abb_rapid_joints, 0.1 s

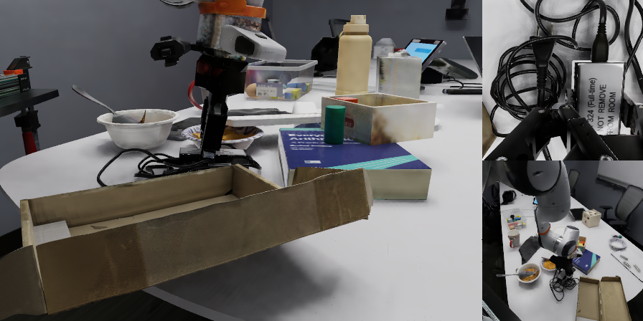R joints -13 41 7 -124 -13 154 0, 475 -43 17, -20 0 -98, -6 100 1, 46. Camera 505 -665 210, 4 95 -30, 100 -4 0
MoveAbsJ [-13.4,41.4,6.7,-124.3,-13.1,154.1,0.1], vmax, fine, tool0;
g_MoveTo 45.9;

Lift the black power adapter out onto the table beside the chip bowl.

MoveAbsJ [-14.0,42.0,6.8,-123.2,-12.1,157.8,2.2], vmax, fine, tool0;
g_MoveTo 5.7;
